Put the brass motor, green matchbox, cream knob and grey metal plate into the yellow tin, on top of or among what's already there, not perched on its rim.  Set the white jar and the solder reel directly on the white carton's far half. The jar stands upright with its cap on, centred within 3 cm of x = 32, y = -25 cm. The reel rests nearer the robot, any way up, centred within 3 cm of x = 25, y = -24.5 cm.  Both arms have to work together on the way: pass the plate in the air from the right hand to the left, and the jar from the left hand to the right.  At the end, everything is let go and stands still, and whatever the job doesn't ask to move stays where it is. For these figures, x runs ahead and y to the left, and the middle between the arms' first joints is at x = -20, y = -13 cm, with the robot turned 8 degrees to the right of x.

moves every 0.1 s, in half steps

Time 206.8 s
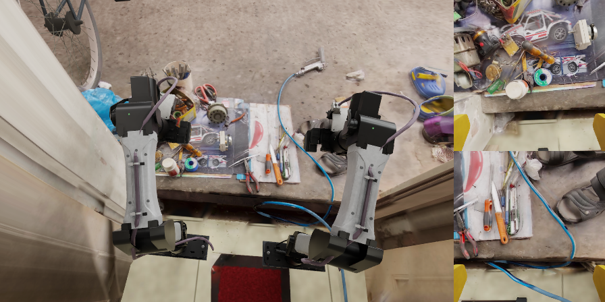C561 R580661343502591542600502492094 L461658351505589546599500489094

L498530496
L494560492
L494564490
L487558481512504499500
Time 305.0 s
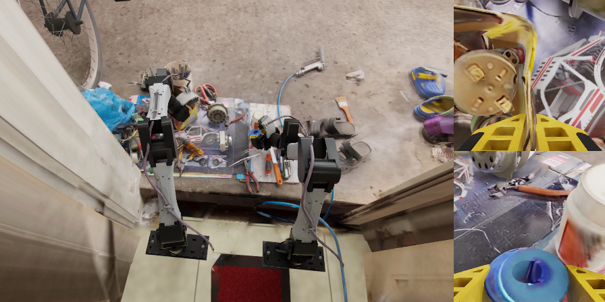C561 R536726398434546559568503574050 L461718410531593518567492426004

R500502506500500498490 L480478533516496499497
R500504504 L482478533516496499497
R500508504 L482478533516496499497
R502510502 L482478533516496499497
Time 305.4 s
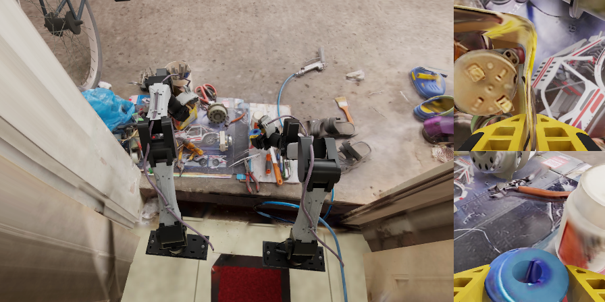C561 R536726398433545559567503574050 L461718410531593518567492426004

R502512502498502498490 L483482525516496499497
R502514502 L485486521516496499497
R502516502 L489490515514496499497
R504516502 L489490515514498499497
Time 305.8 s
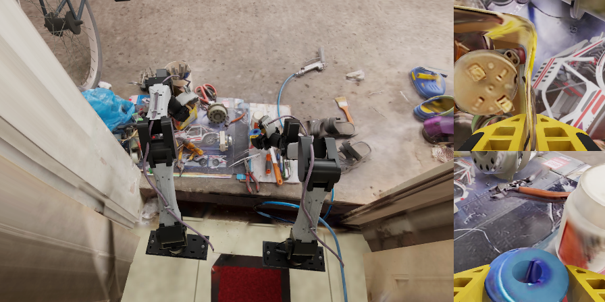C561 R536726398432544559567503575050 L461718410531593520567493426004

R504516500496504496490 L488492511512498499497
R504518500496504496490 L490496504510498500497
R504520500496504496490 L492500500508498498498
R504520500496504496490 L494502496508498498498
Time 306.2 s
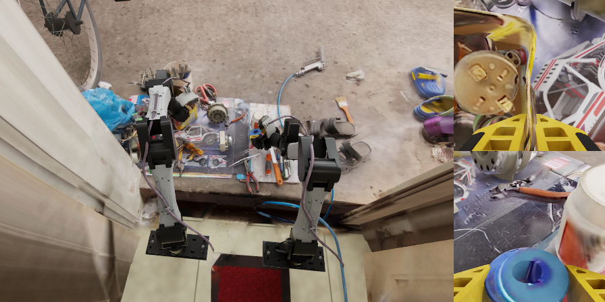C561 R536726398432544558566504575050 L461718410531592523567496426004

R504520500496504496490 L494502498
R506520500496504496490 L494502496
R506520500496506494490 L494502496
R504520500496506494490 L494502496
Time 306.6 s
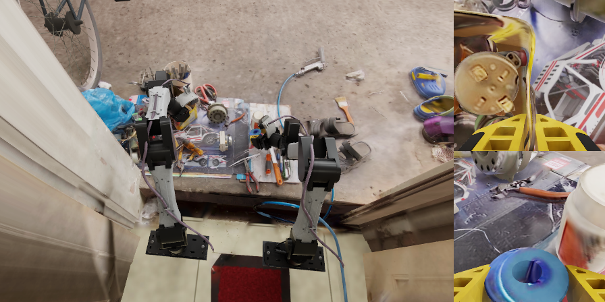C561 R536726398432544558566504575050 L461718410531592525567497426004

R506520500496506494490 L494502496
R506520500494506494490 L494502498
R506520500496506494490 L494502496
R506520500496506494490 L494502498
R504514500496506494490 L496502498
R504508500496506494490 L498500498
R504502500496506494490 L500500500
R504498500496506494490
R504496502496506494514 L500500500500496498514
R504496502498506494513 L500500500500496498514
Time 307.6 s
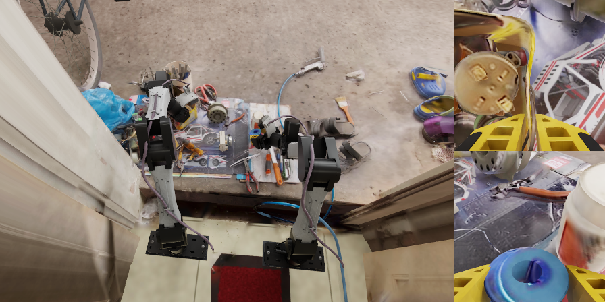C561 R536727398432546558567505574056 L461718410531592525568497426011

R504496502498506494511 L500498500500498500510
R500488504 L500494504
R498486502 L500494504
R498484502 L500494504
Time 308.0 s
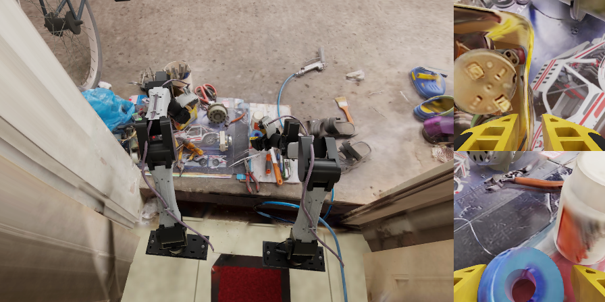C561 R537729397434548558568506573061 L461719410531592524568496427016

R496484502 L498494504
R496484502 L498494504
R496484502 L500494504
R496484502 L500494504
R496484502 L498494504
R496484502 L498494504
R496484502 L500494504
R496484500 L500494504
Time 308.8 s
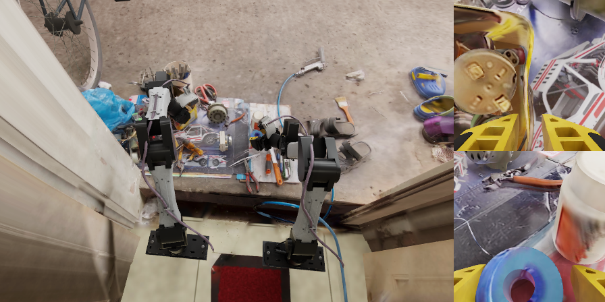C561 R537729398435549558569505572061 L461719410531592524568496427016

R496484500 L500494504
R498484500 L500494504
R498484500 L498494504
R498482500 L500494504
R498484500 L500494504
R498482500 L498494504
R498482500 L500494504
R498482500 L500494504
R498484500 L500494504
R498482500 L498494504
R498484500 L500494504
R498484500 L500494504
R498484500 L500494504
R498484500 L500494504
R498486500 L500494504
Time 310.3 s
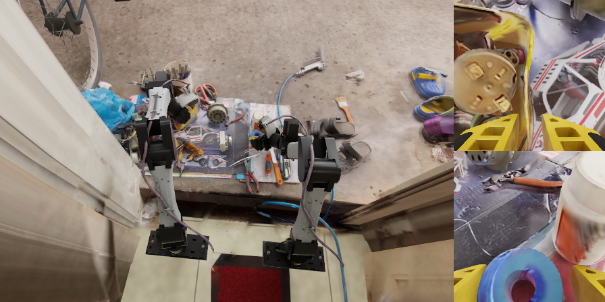C561 R537728398435548559569505572061 L461719410531592524568496427016

R498488502 L500494504
R498494500 L500494504
R498496500 L500494504
L500494504
R500470498506498502500 L500472506506500500500
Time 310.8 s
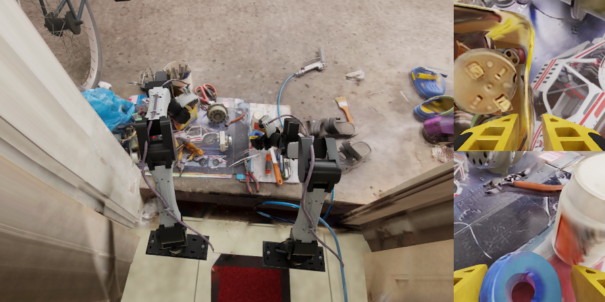C561 R537727398435548559569504572061 L461719410531592524568496427016

R504442496510498502500 L498450506512500501500
R511426487508502500500 L500432506510500502500
R517422479504506498500 L500412504510500502500
R523442477494518494500 L494390496508500506500
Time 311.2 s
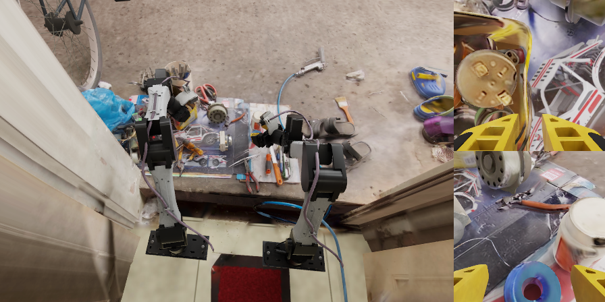C561 R537716395436547560570503572061 L461714409531592523568496427016

R527462481486530491500 L487384485506502510500
R526482491486528493500 L485402485508502510500
R522488495486528491500 L473428469507502516500
R520492493484528491500 L461450446501504520500
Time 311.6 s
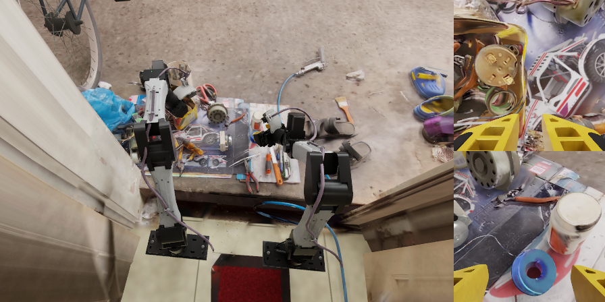C561 R540712391446556563578505562061 L460705406527594522569498427016

R518486491486530491500 L450462422497506524500
R514484499494522492500 L459470440497506520500
R514482497492524492500 L459482440497506520509
R512484491488526493500 L459496430493508520509
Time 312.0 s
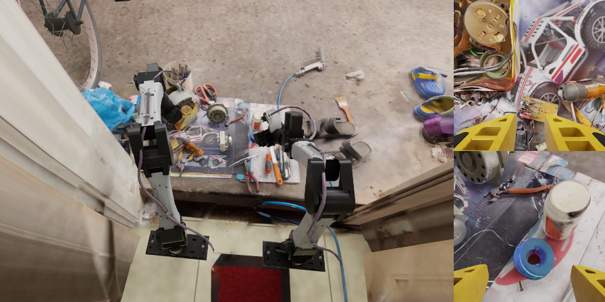C561 R541710389456563564585506553061 L454704396518597517568500427022

R508472490488530491500 L452502418491508524505
R508468502496524492500 L459490444497508520500
R512462505498526492500 L459492444497508520506
R514456505496528490500 L459500438495508520506
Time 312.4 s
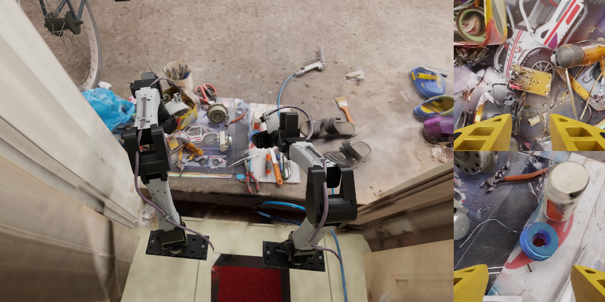C561 R541709384466571562590507543061 L448707386510599511567501426029

R512446503496530490500 L454508422491508522500
R509444516504524492500 L463498444495508520500
R513444515504524494500 L461498444497508520505
R512448507500526492500 L459502438497508522505
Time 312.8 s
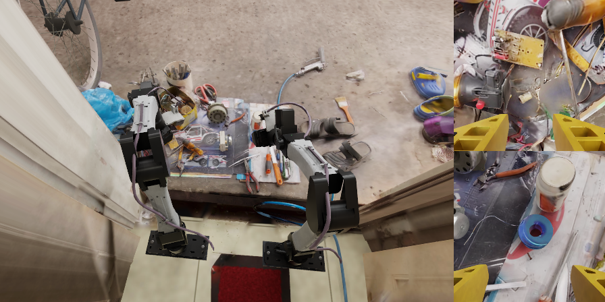C561 R542704381476576560594504533061 L443710376502600506565503424034

R510444504498526492500 L454508420493508524500
R509446512504522494500 L463500442495508520500
R509456522510516498500 L468510447495508520500
R509470520508510500500 L472518453495508520500
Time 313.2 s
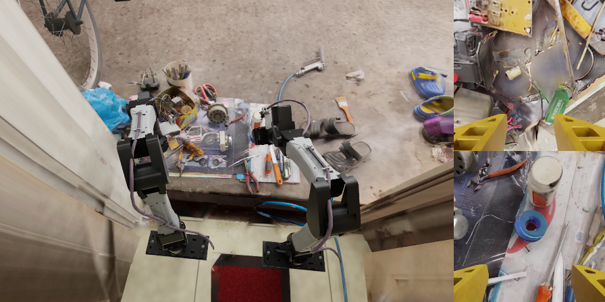C561 R542700380483578560597502524061 L438714368493600502563506423035

R505478518506506500500 L474524447493508520500
R503478518508504500500 L474518455493506518500
R503476518508504500500 L478506465497506514500
R503478518508502500500 L485504477498504510500
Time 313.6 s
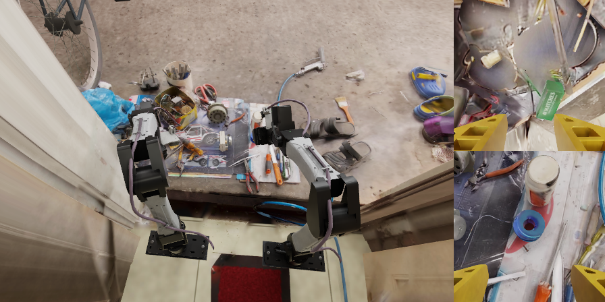C561 R543700380484578560597502523061 L436720362487599498562507422035

R501478518508502500500 L489504482500504508500
R501478518508502500500 L493506486502504506500
R501478518508502500500 L495506486
R501478518508502500500 L495504488
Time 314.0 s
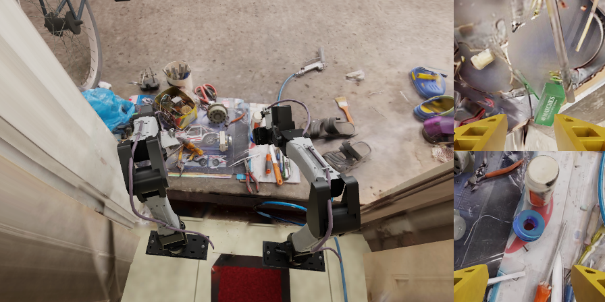C561 R543700380484578560597502523061 L435723361485599498561508421035

R501478518508502500500 L495502488
R501478516506502500500 L495502488
R501484512 L497500488
R500494506 L496494490
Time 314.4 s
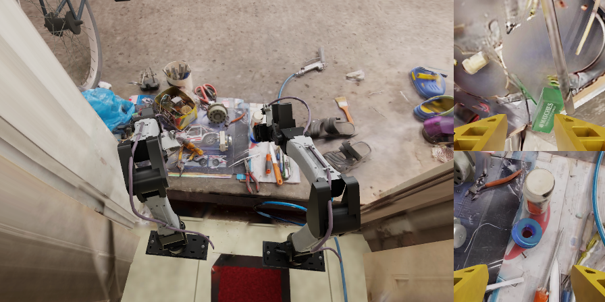C561 R543697382485576563597501522061 L435725360485599498561508421035

L496490492
L496490494
L496490494
L496490494
L496490492
L496490492
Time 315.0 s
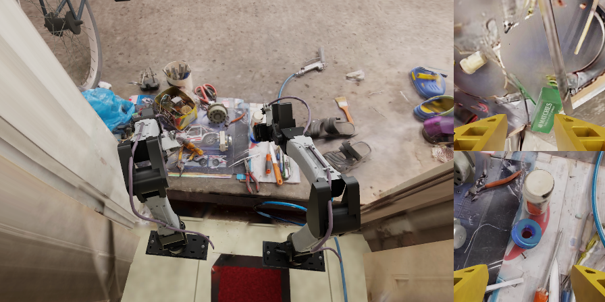C561 R543697382485576563598501522061 L435725360485599498561508421035

L496490494
L496490496
L496490496
R500504500 L496490498
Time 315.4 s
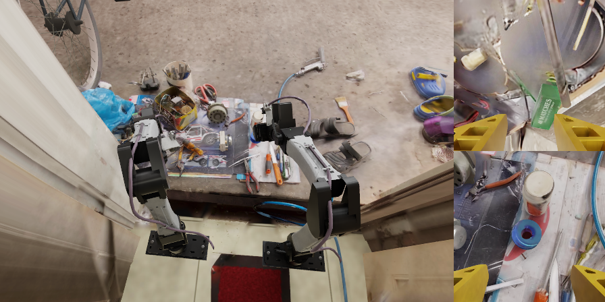C561 R543697382485576563598501522061 L435724359484599499560509421035

R500504500 L498496498
R500504500
R500506500
R500506500
R500506500
R500506500
R500506498
R500506498
R500506500
R500506500
R500506500
R500506500
R500506500
R500506500
R500506500 L498504496498500498500
R500506500 L496508492
R500506500 L496512490496500498500
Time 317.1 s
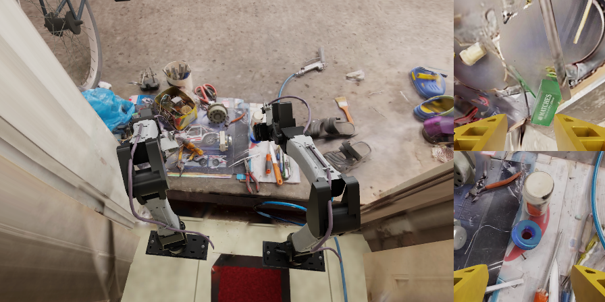C561 R543697382485576563598501522061 L434724358484599498560509421035

R500506500 L500516492494500498500
R500504498 L502518496494500498500
L502522494492500496500
L502526494490500496500
L504530492490500496500
L504534492488500497500
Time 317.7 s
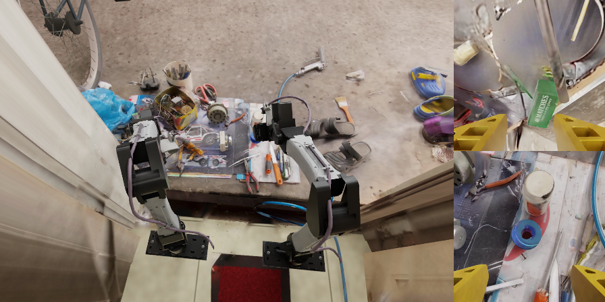C561 R543697382485576563598501522061 L434725358484599497560507421035

L504536490488500497500
L504536490488500497500
L504536490488500497500
L504536490488500497500
